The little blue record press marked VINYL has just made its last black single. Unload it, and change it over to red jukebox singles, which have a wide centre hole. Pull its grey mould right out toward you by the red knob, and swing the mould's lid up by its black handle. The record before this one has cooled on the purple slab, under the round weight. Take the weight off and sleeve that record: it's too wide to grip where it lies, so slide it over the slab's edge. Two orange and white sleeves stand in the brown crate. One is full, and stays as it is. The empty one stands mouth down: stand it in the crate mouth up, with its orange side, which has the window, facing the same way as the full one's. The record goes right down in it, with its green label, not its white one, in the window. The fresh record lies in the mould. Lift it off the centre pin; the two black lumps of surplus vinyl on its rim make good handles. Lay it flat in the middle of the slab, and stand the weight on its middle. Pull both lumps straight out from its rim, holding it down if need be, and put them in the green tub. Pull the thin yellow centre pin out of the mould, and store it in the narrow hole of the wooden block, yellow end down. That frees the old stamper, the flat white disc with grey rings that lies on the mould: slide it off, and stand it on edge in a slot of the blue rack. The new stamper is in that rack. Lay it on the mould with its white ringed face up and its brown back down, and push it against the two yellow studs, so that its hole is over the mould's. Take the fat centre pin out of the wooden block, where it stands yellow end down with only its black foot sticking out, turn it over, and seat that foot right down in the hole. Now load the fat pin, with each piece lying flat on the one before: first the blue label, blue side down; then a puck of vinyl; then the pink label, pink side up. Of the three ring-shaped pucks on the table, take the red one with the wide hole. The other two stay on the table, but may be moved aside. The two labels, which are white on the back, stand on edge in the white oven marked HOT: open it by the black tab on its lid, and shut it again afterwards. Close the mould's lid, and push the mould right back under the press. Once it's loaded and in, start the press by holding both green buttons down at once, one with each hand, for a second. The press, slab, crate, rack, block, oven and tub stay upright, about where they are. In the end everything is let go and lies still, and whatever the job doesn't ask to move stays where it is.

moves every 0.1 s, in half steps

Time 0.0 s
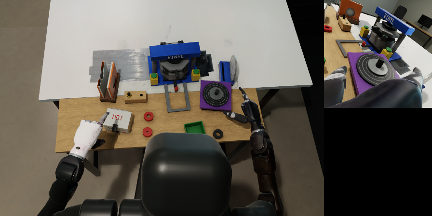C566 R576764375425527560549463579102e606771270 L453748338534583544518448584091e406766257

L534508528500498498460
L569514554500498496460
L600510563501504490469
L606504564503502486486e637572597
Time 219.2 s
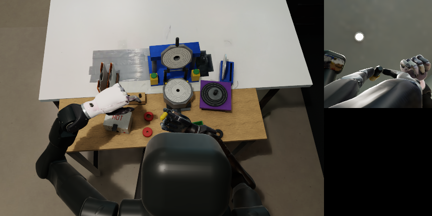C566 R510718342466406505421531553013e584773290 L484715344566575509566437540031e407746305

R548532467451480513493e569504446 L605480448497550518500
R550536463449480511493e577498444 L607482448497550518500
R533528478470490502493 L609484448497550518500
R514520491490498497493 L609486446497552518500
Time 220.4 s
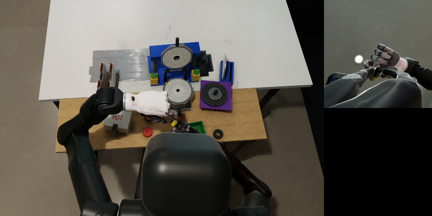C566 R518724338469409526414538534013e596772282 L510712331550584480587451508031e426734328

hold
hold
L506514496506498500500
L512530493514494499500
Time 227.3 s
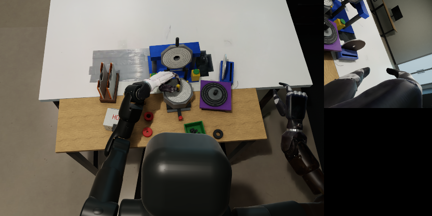C566 R613732375458527586535417543028e640731267 L523755388568571482533491594015e462759321

hold
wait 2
L502504504500500502490
L503508510500500504490
L502506508
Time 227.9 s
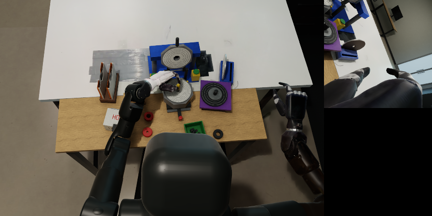C566 R613732375458527586535417543028e640731267 L524756389568571482533491594015e462758322

L502508508500500504490
L503510510
L500510506500500504490
L500510506
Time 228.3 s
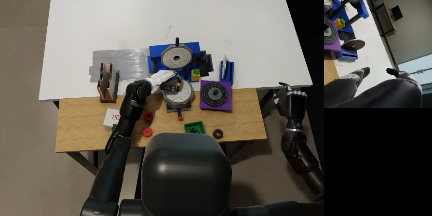C566 R613732375458527586535417543028e640731267 L524757391567572483534491594015e463757322

L500510506
L500512506
L500512506
L500512506
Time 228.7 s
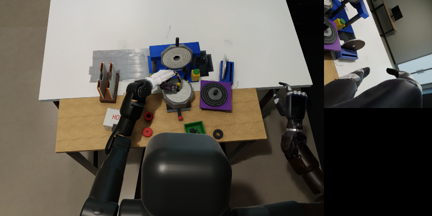C566 R613732375458527586535417543028e640731267 L524758392567572483534491594015e463757323

L500512506
L500516504
L500520502
L500520500
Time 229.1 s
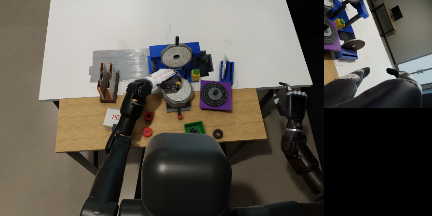C566 R613732375458527586535417543028e640731267 L524759393567573484534489594015e463757323

L500522498
L502528496
L502528494
L502534492
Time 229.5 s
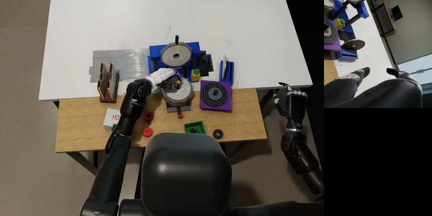C566 R613732375458527586535417543028e640731267 L524759394567573486533487594015e463757323

L502538492494502502490
L500500500500500500490
L500500500500500500490
L500504498
L500506498
L498504498
L496500498
L496498496
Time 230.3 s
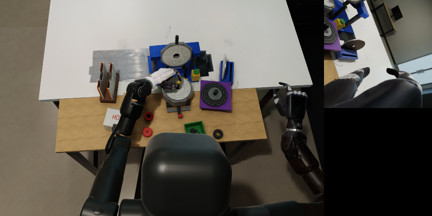C566 R613732375458527586535417543028e640731267 L525759394568572486534486593015e463757323

L494500496
L494504502
L494510504
L494512506
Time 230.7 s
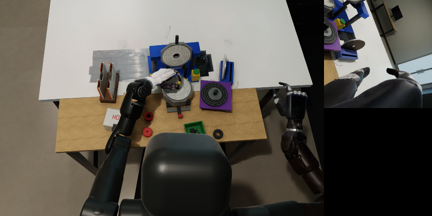C566 R613732375458527586535417543028e640731267 L525759394567572485535487593015e463757323

L496512508
L496510508
L497512510
L500500500500500500490
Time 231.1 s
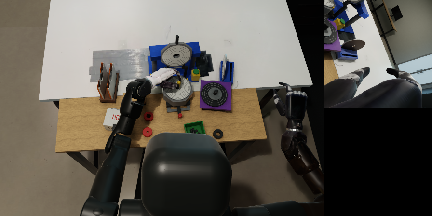C566 R613732375458527586535417543028e640731267 L525759394568572484536487593015e463756323

L500500500
hold
L500504500
L496504498
L494502496
L492502494
L490504495
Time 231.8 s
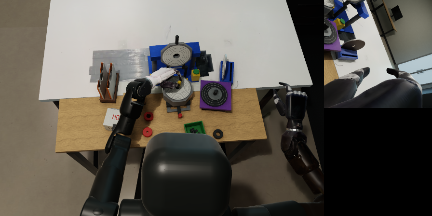C566 R613732375458527586535417543028e640731267 L525758394568572485536485592015e463756323

L492510498
L492512506
L495512510
L495512510
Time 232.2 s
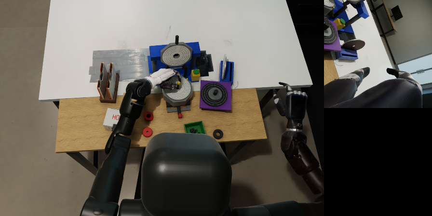C566 R613732375458527586535417543028e640731267 L524760394568572484535487593015e463757323

L496512508
L496516506
L500500500500500500490
L500500500
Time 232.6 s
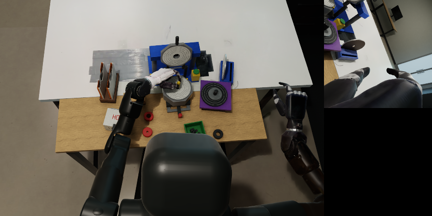C566 R613732375458527587535417543028e640731267 L524760394568571484537486592015e463756323

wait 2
L496502502
L492500502500500504490
L492508502
L494512502
L494514502
L494518502
L494524502
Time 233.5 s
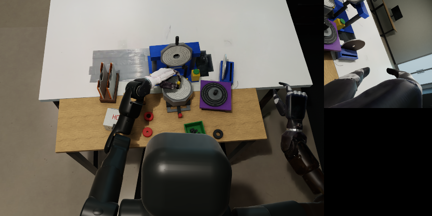C566 R613732375458527586535417543028e640731267 L524760394568572483538486591015e462756323

L494522502
L494526504
L500500500500500500490
hold
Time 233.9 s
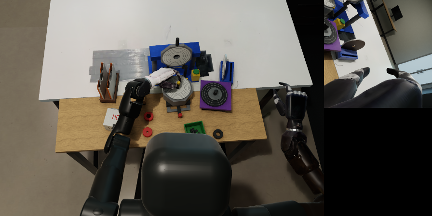C566 R613732375458527587535417543028e640731267 L524760394568572484538484591015e462756323

L500504500
L500506500
L496506498
L490504497494500502490
L492510496494500502490
L494516500
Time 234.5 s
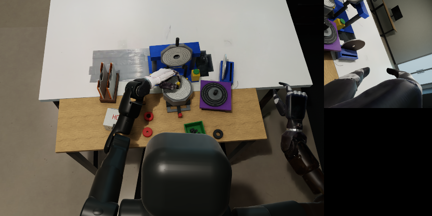C566 R613732375458527587535417543028e640731267 L524761394567572482539486591015e462756323

L496514500
L496516500
L496518498
L496516498
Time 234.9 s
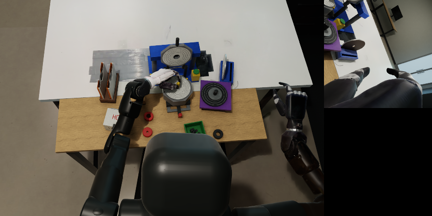C566 R613732375458527587535417543028e640731267 L524761394567572483539486591015e462756323

L496520498
L496524498
L496524498
L494524498
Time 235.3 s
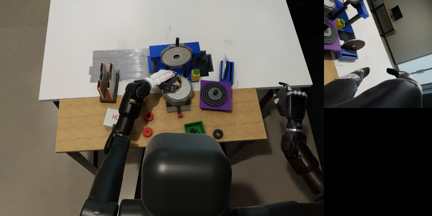C566 R613732375458527587535417543028e640731267 L524763394568572482539486591015e462757323

L496524498
L496522498
L494518498
L494518498
L496518498
L496518498
L494518498
L494518498
L496518498
L496518498
L494518498498498502524
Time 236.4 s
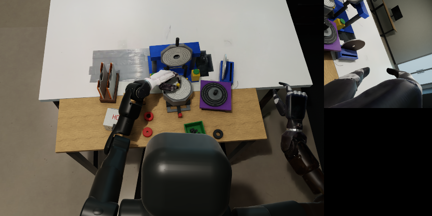C566 R613732375458527587535417543028e640731267 L524764394568572483539485591016e462757322

L494518498498498502524
L496518498496498504513
L498512498498500502505
L500504498
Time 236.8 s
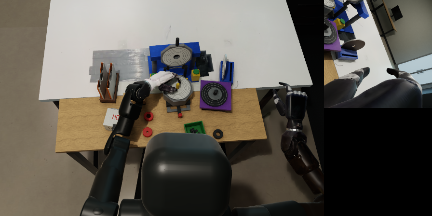C566 R613732375458527587535417543028e640731267 L524766394567572483538486591028e462758322

L498504498
hold
L490490503
L480478505
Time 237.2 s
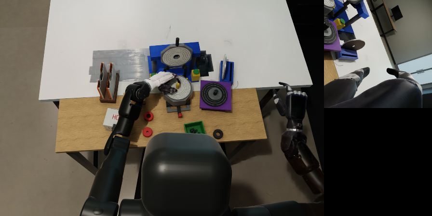C566 R613732375458527587535417543028e640731267 L523767394567572482539487591028e461758322

L472470509
L469466512
L452466473514490497500
L436470433526482495500
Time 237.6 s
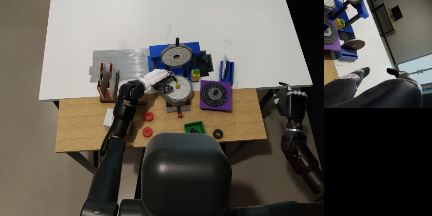C566 R613732375458527587535417543028e640731267 L517758391568572490535479591028e457761318

L431494404530480494500
L430512394528478495500
L436508391532476492500
L438506391536472494500
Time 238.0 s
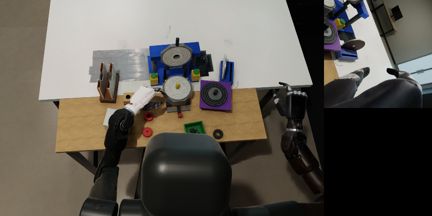C566 R613732375458527587535417543028e640731267 L504756372570569518520456587028e451777294

L442512391536470494500
L450514391538470494500
L452522396540468496500
L453530402538468498500
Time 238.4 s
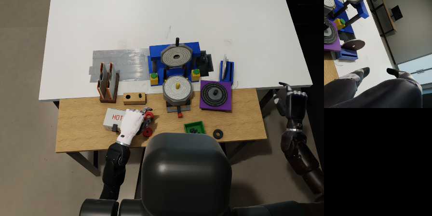C566 R613732375458527587535417543028e640731267 L494756353564554555500428570029e452786262

L443542415534468500500
L434546427534468502500
L419556446532470504500
L406562459532470506500e459480436
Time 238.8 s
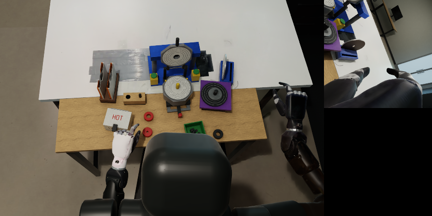C566 R613732375458527587535417543028e640731267 L481762340548532581488410543029e453784238

L395560476528474508500e434484471
L393560486525480513500
L390552496523482513500
L388546504521484511500
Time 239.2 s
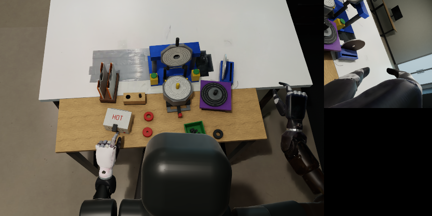C566 R613732375458527587535417543028e640731267 L460773337533518593488403523029e443782236

L432524508512492507500e453496527
L476508509e471496514
L500496504
L500496504
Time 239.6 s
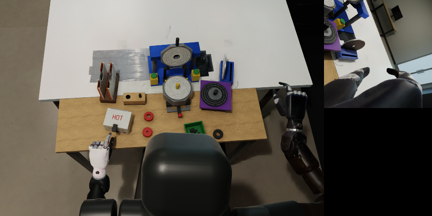C566 R613732375458527587535417543028e640731267 L454775337531516594490403520029e438781239

L498496502
L498496502
L498496502
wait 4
L505500516
L510500532
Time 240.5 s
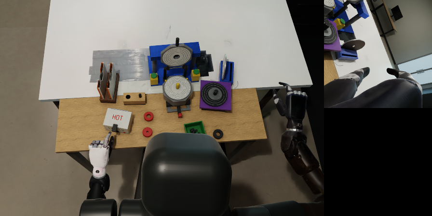C566 R613732375458527587535417543029e640731267 L454775339531515594490402519029e438782240

L512500539
L514500541
L511494527496500500500
L509486512494500500500
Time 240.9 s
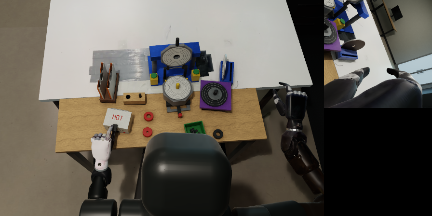C566 R613732375458527587535417543029e640731267 L456775346531517594491403521029e439783246

L504478502496500500500e486494493
L500480500494500500500e481492491
L502482498494502502500
L502480498494500502500
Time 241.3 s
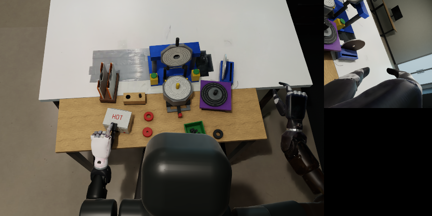C566 R613732375458527587535417543029e640731267 L456770347531521593491403525029e436782245

L502478498494500500500
L500476500492500500500
L500472502490500503500
L500468504490500503500
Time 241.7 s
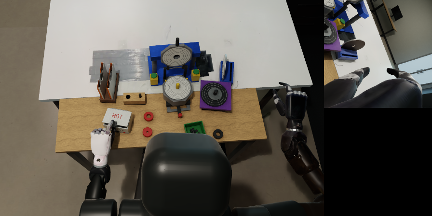C566 R613732375458527587535417543029e640731267 L457766348531528591492405532029e435781244

L500466508490500503500
L501468510488500503500
L501468512490500503500
L501466516490500503500
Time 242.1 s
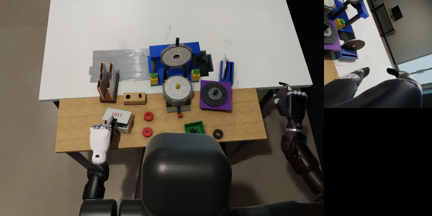C566 R613732375458527587535417543029e640731267 L457761350530538588493409541029e433781245

L503466520490500503500
L503466520490500505500
L505468522490500503500
L505468524492500502500
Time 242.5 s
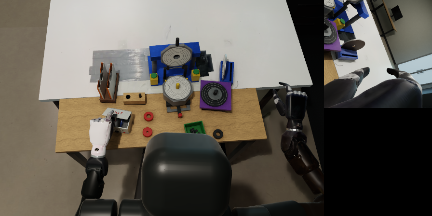C566 R613732375458527587535417543029e640731267 L458756355529546584495413550029e431781250

L505470526492500502500
L505472528490500503500
L506474530490500503500
L506474530492500504500
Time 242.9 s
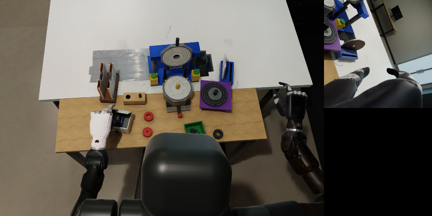C566 R613732375458527587535417543029e640731267 L459753360528554579496418558029e430781259

L506476530492500504500
L506478532492500502500
L508482532492500502500e517502551
L508484532490500505500e523502551
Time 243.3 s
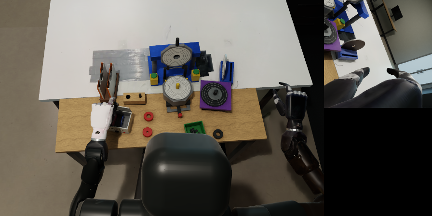C566 R613732375458527587535417543029e640731267 L460751366527562574498424564029e429780268

L507486528492500502500
L505488526494500502500
L505494524494500502500
L503496524494500500500e520500533
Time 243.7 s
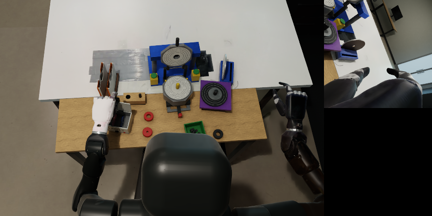C566 R613732375458527587535417543029e640731267 L461749370527566570499427568029e431780276

L503496522494500500500e522502529
L503498518494498500500
L503498514
L500496502
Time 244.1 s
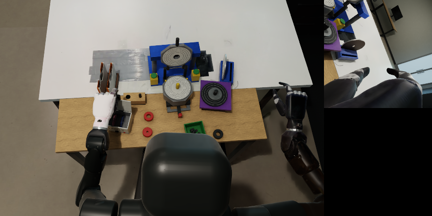C566 R613732375458527587535417543029e640731267 L462749373526568568499429571029e434780280

L500498492
L497500486
L495500490
L496504496
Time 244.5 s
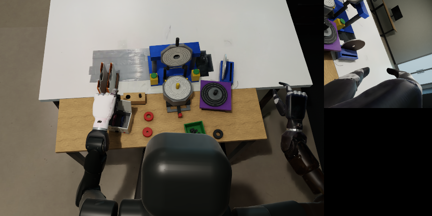C566 R613732375458527587535417543029e640731267 L462748372527568569499429570029e434780280

L496504498e510504497
L498504498
L500504498
L500504498
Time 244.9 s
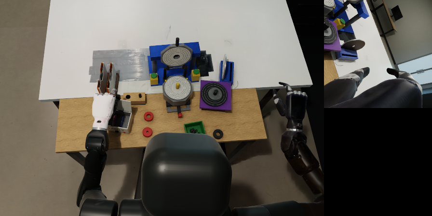C566 R613732375458527587535417543029e640731267 L461748372526568569498429571029e435780280

L500504498
hold
hold
hold
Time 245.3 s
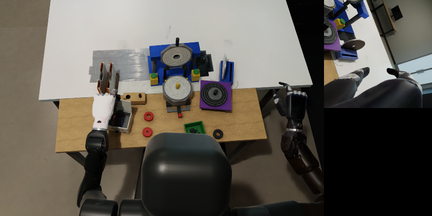C566 R613732375458527587535417543029e640732267 L462749372526568568499429571029e435780279

hold
R465522514508486500486 L495490490
R430546530516472501486 L491480478
R406556537516468501494 L489472475
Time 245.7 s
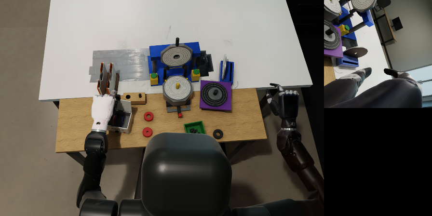C566 R604737378448523582527413541020e637736271 L461746369526568568499430571029e434780279

R398546536518468499500 L487472475
R391528530518468495500 L454470498506498492500
R389522526516470491500 L421470522511498483500
R385512520515472485500 L396474534513494483500e464484498
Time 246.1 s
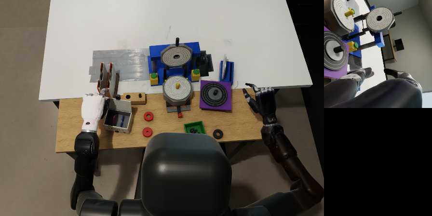C566 R584745382433520571512408537020e629745282 L452740370532562572493426567029e428778278

R383508516515474481500 L396478534511492483500e470486502
R380502508515474477500 L398474534511492481500
R382498502513476475500 L400470535513494481500
R382496496511480473500 L400468535513494481500
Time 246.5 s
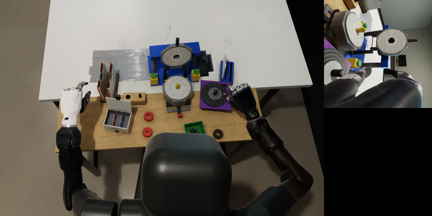C566 R562748383426527561489405529020e623746291 L432736376537551577481423560029e423775279

R381494492512482471500 L402468535513494481500
R381492484512482469500 L439478523509496489500
R383492480510486467500 L477488511
R383490476510488465500 L500492502
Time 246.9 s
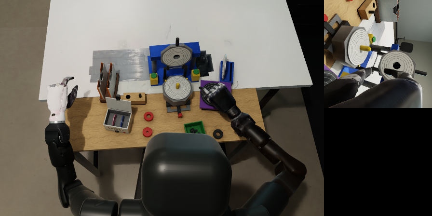C566 R540750380429542557463410521020e618745299 L422733379538546581474422556029e420773281

R382490472510488465500 L502492502
R382490468508492464500e454504545 L500494502
R382490464508494462500e442508547 L500494502
R378494459506494462500
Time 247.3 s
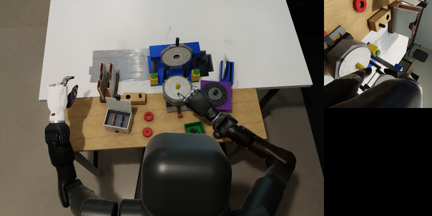C566 R521752375444560557436425517020e609745308 L422732379538545581474421556029e420772282

R378496459504496460500
R375498457502496460500e395504564
R372498459500494462500e375508561
R367510455492494464500
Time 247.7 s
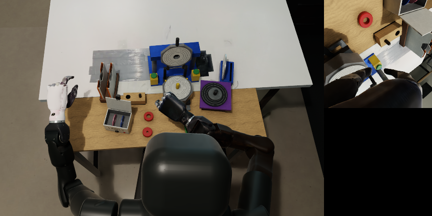C566 R502756368467576556416449520020e591744319 L422732379538545581474421556029e420772282

R369518457490496462500
R372524461486494463500
R374530465484494463500e343474528
R378540468478492465500e349472514
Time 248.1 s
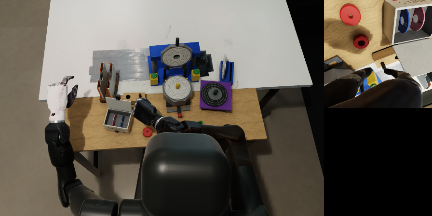C566 R483765363491589545406478525020e564739327 L422732379538545581474421556029e420772282

R380548464472492471500
R388552472471494474500
R394560474467492476500
R429532482481494487500
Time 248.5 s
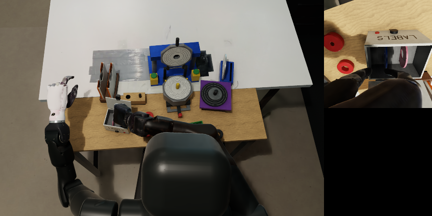C566 R465777359507597525403501524020e542734326 L422732379538545581474421556029e420772282

R465504488
R485494491
R496500498
hold
